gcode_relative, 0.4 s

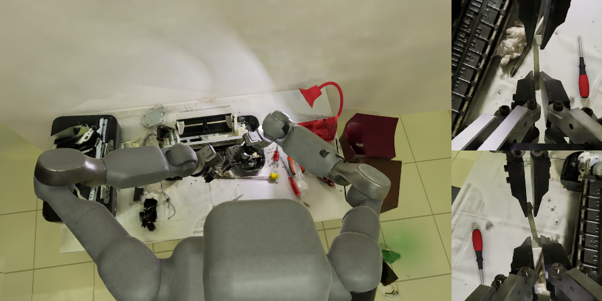R 398 35 131, -30 61 -74, 90 44 -1, 11. L 381 67 135, 12 -35 -93, -88 -47 7, 8. Camera 16 54 1423, 34 -2 -94, -2 -100 1

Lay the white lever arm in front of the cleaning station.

T1 G91 G1 X0.0 Y-0.4 Z0.1 A0.2 B0.0 C0.1 S0.0
T2 G91 G1 X0.0 Y-0.3 Z0.2 A0.4 B0.0 C0.0 S22.1
